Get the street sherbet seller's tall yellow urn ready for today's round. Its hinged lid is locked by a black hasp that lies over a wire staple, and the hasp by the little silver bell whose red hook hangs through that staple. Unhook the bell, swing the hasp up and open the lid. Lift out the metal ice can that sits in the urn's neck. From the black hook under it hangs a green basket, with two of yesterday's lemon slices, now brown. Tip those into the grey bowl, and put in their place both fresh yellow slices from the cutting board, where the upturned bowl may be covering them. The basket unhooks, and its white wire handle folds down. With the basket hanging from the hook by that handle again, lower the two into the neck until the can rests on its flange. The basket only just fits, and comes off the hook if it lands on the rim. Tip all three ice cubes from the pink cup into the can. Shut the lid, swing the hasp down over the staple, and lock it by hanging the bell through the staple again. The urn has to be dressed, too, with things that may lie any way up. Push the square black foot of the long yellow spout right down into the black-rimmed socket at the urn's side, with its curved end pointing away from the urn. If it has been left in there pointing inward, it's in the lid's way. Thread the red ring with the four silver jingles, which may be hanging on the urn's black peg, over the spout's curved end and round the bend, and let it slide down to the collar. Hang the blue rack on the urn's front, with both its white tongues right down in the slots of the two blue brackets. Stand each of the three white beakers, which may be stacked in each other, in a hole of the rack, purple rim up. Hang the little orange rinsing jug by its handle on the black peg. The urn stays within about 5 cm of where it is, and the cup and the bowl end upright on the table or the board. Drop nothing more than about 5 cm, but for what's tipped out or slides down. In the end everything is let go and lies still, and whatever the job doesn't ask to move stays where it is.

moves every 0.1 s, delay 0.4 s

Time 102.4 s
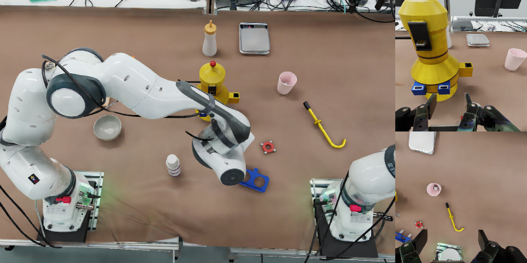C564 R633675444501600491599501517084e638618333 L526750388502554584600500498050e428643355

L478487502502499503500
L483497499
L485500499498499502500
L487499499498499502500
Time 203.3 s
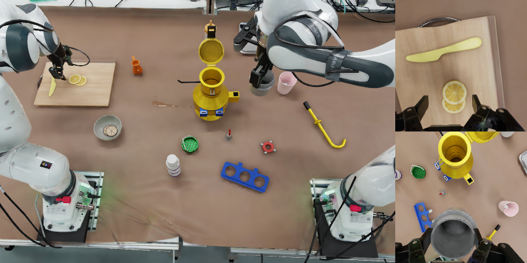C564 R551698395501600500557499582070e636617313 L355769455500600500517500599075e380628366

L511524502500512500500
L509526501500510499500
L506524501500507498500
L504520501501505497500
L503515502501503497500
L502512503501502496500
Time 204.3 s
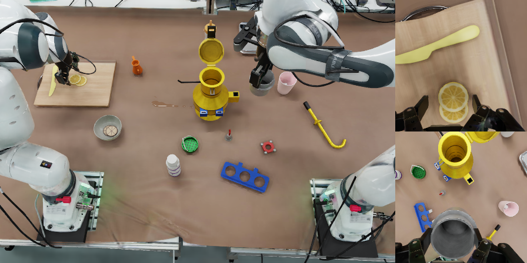C564 R551698395501600500557499582070e636617313 L358779455497600499528502596075e382633373

L503508501501501496500
L503506501501501496500
L504503502501501496500
L504502502501501496500
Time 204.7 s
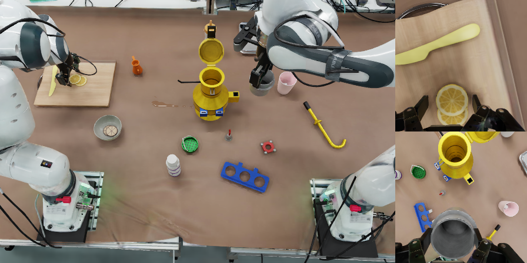C564 R551698395501600500557499582070e636617313 L358782455497600499528502596075e382634374

L504501502502501496500
L504501501501501496500
L504501501501501496500
L503501501501501496500
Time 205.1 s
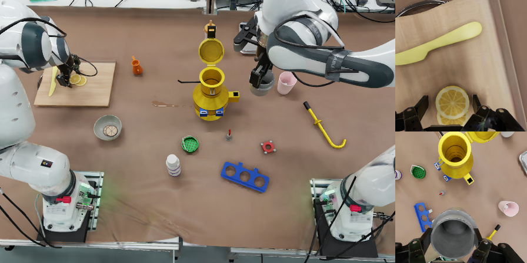C564 R551698395501600500557499582070e636617313 L357783455497600499528502596075e382635375

L503501501501501496500
L504501501501501496500
L504501501501501496500
L504501501501501496500
L504501501501501496500
L503501501501501496500
L502501500501501497500
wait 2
L503499500
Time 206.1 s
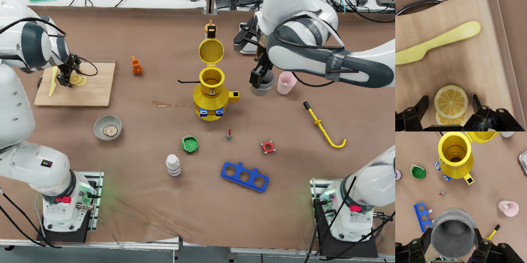C564 R551698395501600500557499582070e636617313 L358783455498600499528501596075e382635375

L503499500
L502499500
hold
hold
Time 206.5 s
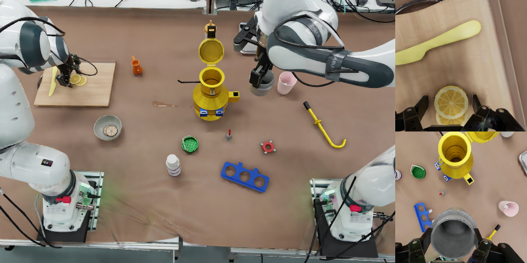C564 R551698395501600500557499582070e636617313 L358783455499600500528501596075e381635376

L500500500
hold
hold
hold
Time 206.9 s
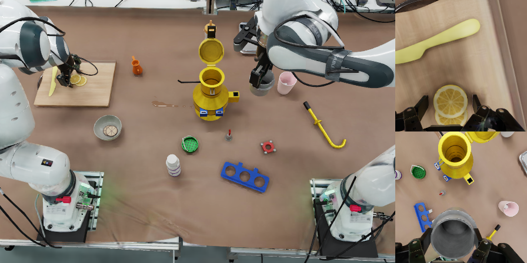C564 R551698395501600500557499582070e636617313 L358784455500600500529500596075e382635376

L501501499500500500495
L501501499500500500495
L501501499500500500494
L500502498
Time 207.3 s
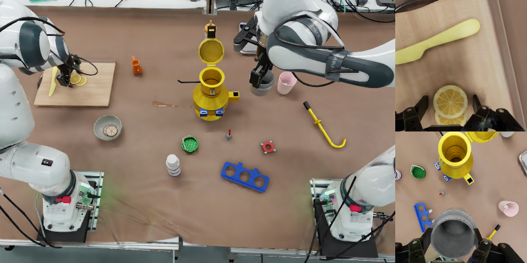C564 R551698395501600500557499582070e636617313 L358784455500600500529500596075e381635376

L500502498
L500503498
L500503497
L500504497
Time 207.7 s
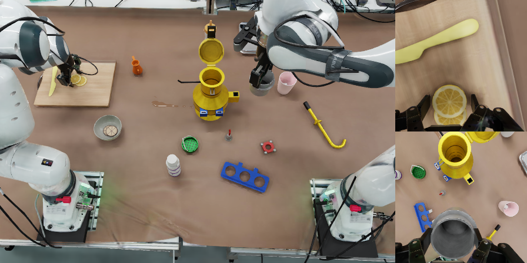C564 R551698395501600500557499582070e636617313 L358783456500600500529500596069e381635376

L500504497
L500504497
L500505497
L500505497
L500505497499500500494
L500505497499500500494
L500505497499500500494
L500505496
L501504496
L501504496
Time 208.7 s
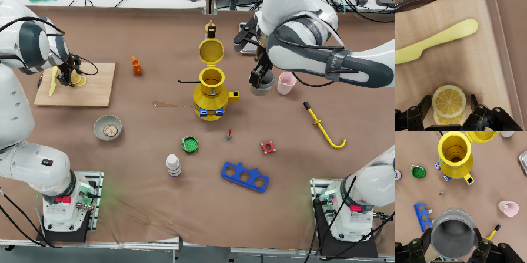C564 R551698395501600500557499582070e636617313 L358783456500600501529499596066e381635376

L501504496
L501504496
L501504496
L501504496
L501504496
L501504496
L501504496
L501504496
L501504496
L501504496499500500494
L501504496499500500494
L501504496499500500493
L501505495
L501505495
L501505495
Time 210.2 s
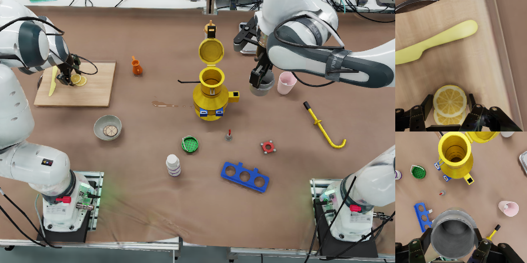C564 R551698395501600500557499582070e636617313 L358783456501600501529499596060e381635375

L501505495
L501505495
L501505495
L501505495
L501505495
L501505495499500500489
L501505495499500500489
L501505495499500500489
L501505495
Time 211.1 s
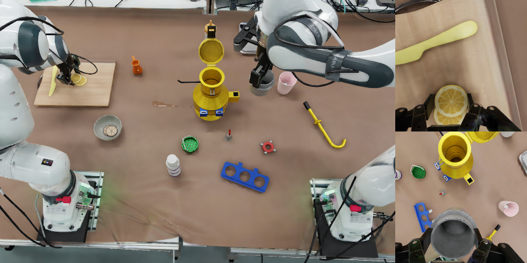C564 R551698395501600500557499582070e636617313 L358783456501600501529499596056e381635375

L501505495
L501505495
L501505495
L501505495
L501505495
L501505495
L503482494
L506460493
L519457486
L531459477
L541469468
L533481468
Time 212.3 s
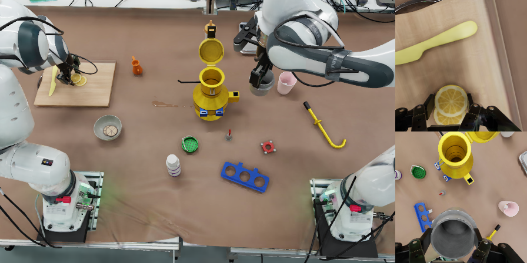C564 R551698395501600500557499582070e636617313 L358782456501600501529499596056e381634374

L533488466498499502490
L533491466498499502490
L537491466499499502490
L529491472
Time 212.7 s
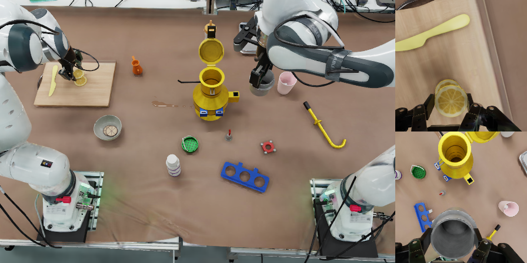C564 R551698395501600500557499582070e636617313 L366773454502600502530498595056e381629367

L532490472
L533489471
L538489469
L531490473
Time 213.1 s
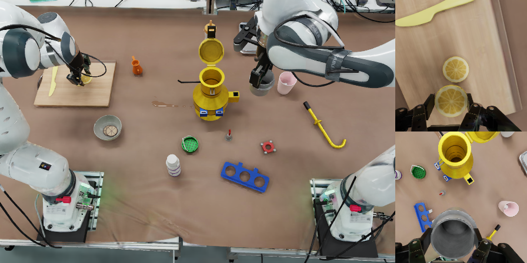C564 R551698395501600500557499582070e636617313 L376772447502600500530500595056e383626362

L533490472
L534490471
L538490469
L530490474
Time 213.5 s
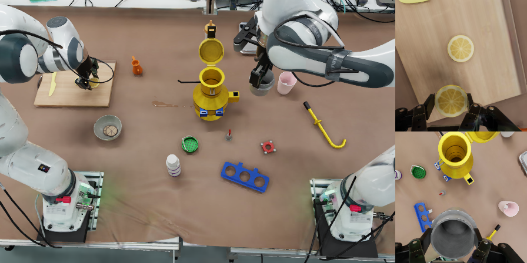C564 R551698395501600500557499582070e636617313 L386771441502600499530500595056e384624357

L531490473
L532490472
L537490470
L530491474
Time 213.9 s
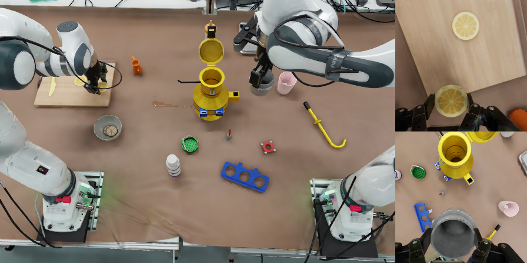C564 R551698395501600500557499582070e636617313 L397770435502600499530500595056e385622352

L531491474
L531491473
L535490470
L528491475
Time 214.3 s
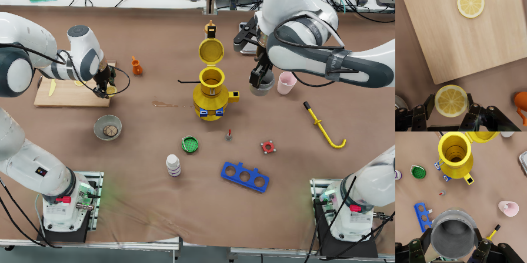C564 R551698395501600500557499582070e636617313 L407769429502600499530500595056e386621349

L529491474
L530491474
L534491471
L527491475
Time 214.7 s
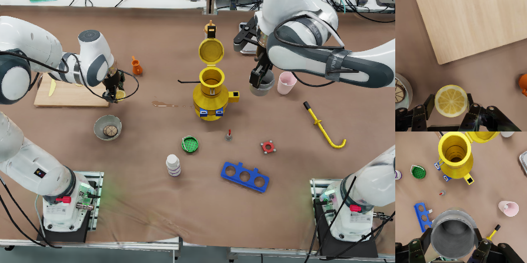C564 R551698395501600500557499582070e636617313 L417769423502600499530501595056e387620346

L528491475
L529491474501498502490
L533491472501498502490
L525492476
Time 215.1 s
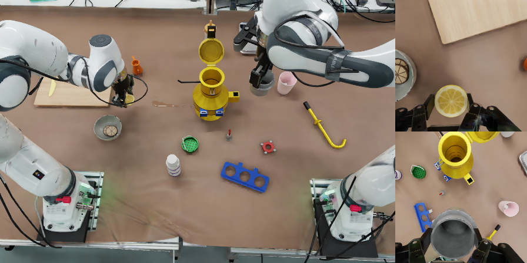C564 R551698395501600500557499582070e636617313 L428768417502600499530501595056e388620343

L526491475
L528491476
L533490474
L526490479
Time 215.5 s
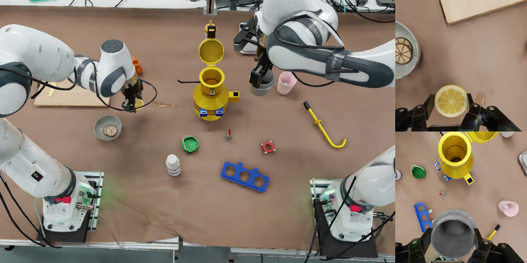C564 R551698395501600500557499582070e636617313 L438767411502600499530500596056e389619341

L528490479
L530490479
L535490476501499502490
L527492480501499503490
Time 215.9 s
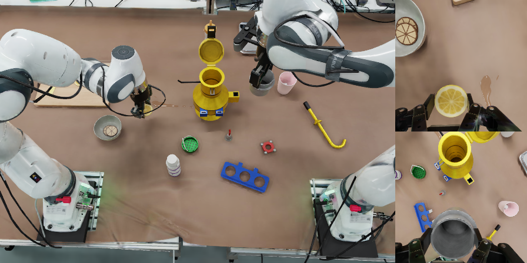C564 R551698395501600500557499582070e636617313 L447767404502600499530500596056e391619339

L528493480501499503490
L530494480500498503490
L535495478500498503490
L528497483500499503490
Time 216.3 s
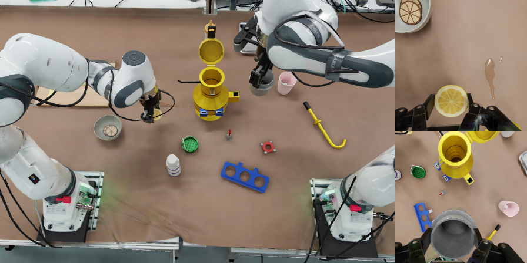C564 R551698395501600500557499582070e636617313 L457765398503600500530499595056e393619338

L530499483500499504490
L531500482500499504490
L537500480500498504490
L530501484500498504490
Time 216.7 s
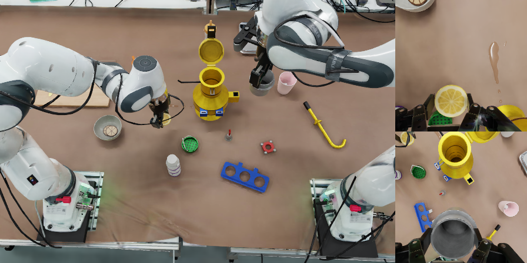C564 R551698395501600500557499582070e636617313 L467763391503600500529499596056e394619336

L531501483501499504490
L532501483501499504490
L535500482501499503490
L529500485501498503490
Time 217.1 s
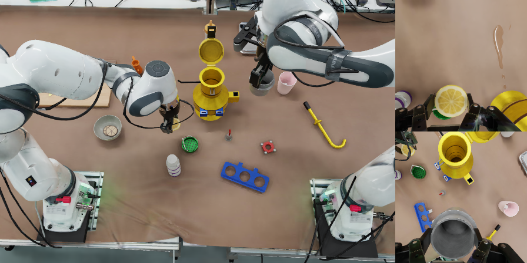C564 R551698395501600500557499582070e636617313 L477762385503600499530500596056e397620336

L526500487501498503490
L522501489501498504490
L519501491501499504490
L517501492501499504490
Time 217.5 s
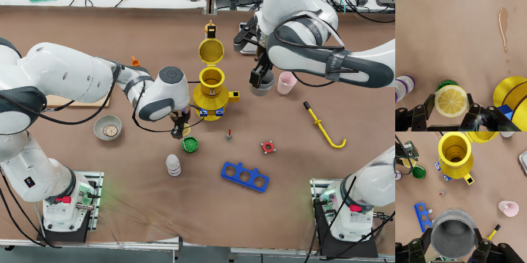C564 R551698395501600500557499582070e636617313 L487761379503600499530500595056e401621337

L514501493501499504490
L511501495501498504490
L509501496502498503490
L508501496502498503490
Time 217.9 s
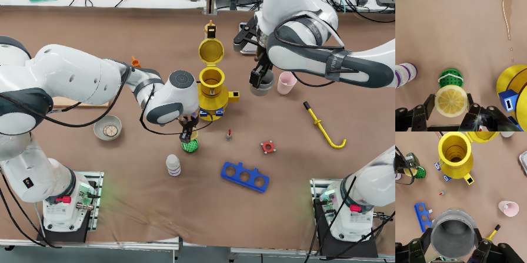C564 R551698395501600500557499582070e636617313 L494761375503600499530500596056e405623338

L507501496502499503490
L507501496502499503490
L505501497502499504490
L503501499502498504490
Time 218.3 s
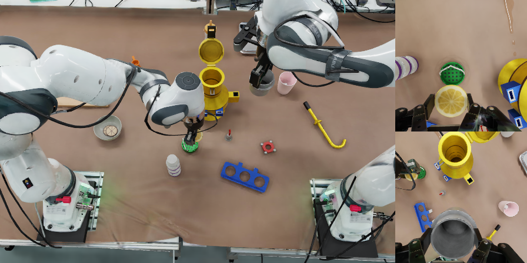C564 R551698395501600500557499582070e636617313 L498761373503600498530501596056e407624338

L501502500502498504490
L500502501502498503490
L499502501502499503490
L499501501502499503490
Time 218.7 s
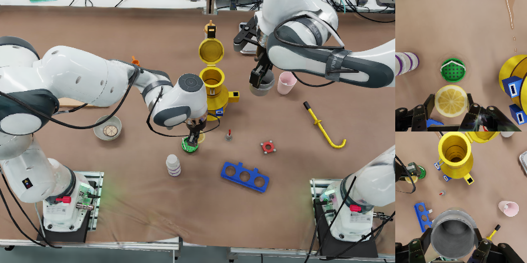C564 R551698395501600500557499582070e636617313 L500761371503600498530500595056e407624338

L499501501502499503490
L499501501502499503490
L499501501502499503490
L499501501502499503490
L499501500501499503490
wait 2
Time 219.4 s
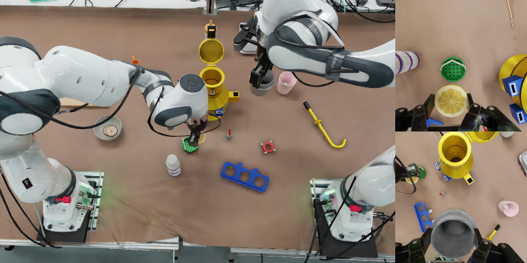C564 R551698395501600500557499582070e636617313 L500761371503600499530500596056e408624339

L499501502
L498501502
L499500502
hold
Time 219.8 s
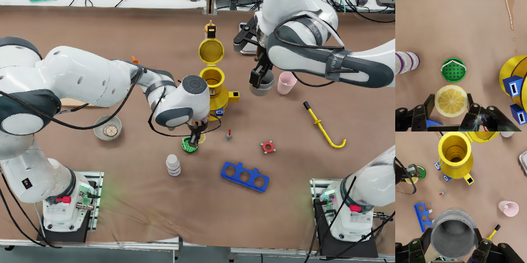C564 R551698395501600500557499582070e636617313 L500761371501600499529500596056e408624339

hold
hold
L494509501501499501490
L489518502
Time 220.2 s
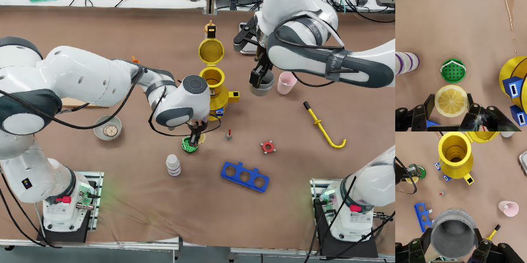C564 R551698395501600500557499582070e636617313 L500761371500600500529500596056e409625339

L485527502501499502490
L483531502
L487524501
L488521501501499499490
L489517501
L490513501
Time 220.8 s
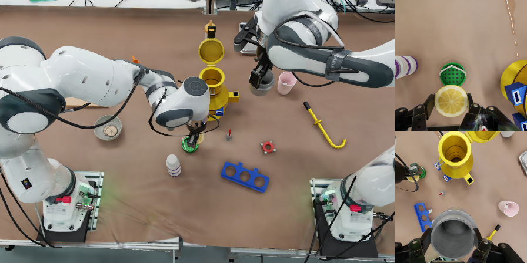C564 R551698395501600500557499582070e636617313 L498765372497600500528500596056e410626340

L490511500
L491510500
L491509500
L491509500
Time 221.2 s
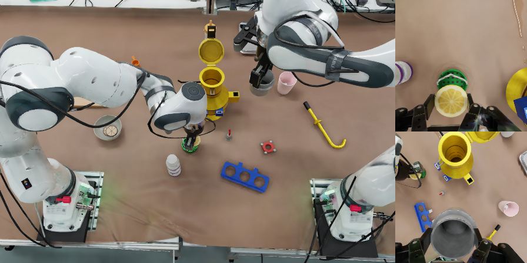C564 R551698395501600500557499582070e636617313 L495772373496600500527501596056e413627342

L491509501
L491509501
L492508501
L493506500
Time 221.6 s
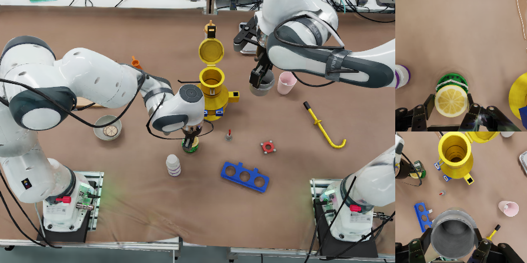C564 R551698395501600500557499582070e636617313 L493775374496600501527501596056e414628343

L495503500e500499496
L495501500e499498495
L496500499
L497500497
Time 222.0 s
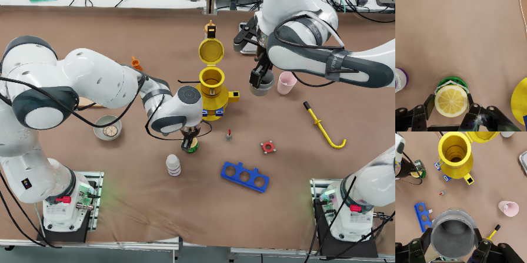C564 R551698395501600500557499582070e636617313 L492777374496600501527500596056e415629344

L497500497
L497500497
L497499497
L497498497
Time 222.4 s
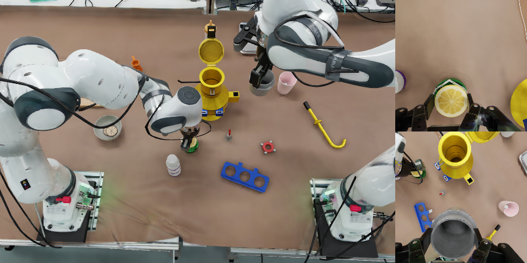C564 R551698395501600500557499582070e636617313 L491778375496600502527500596056e415629343

L498497498
L498496498
L499496499
L499496499
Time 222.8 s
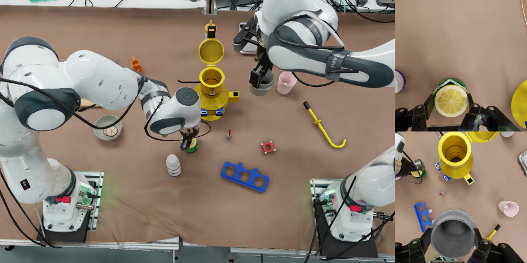C564 R551698395501600500557499582070e636617313 L491778374497600502526499596056e415629343

L499496499
L499496499
L499496499
L498496499
L498496499
L498496499
L498496499
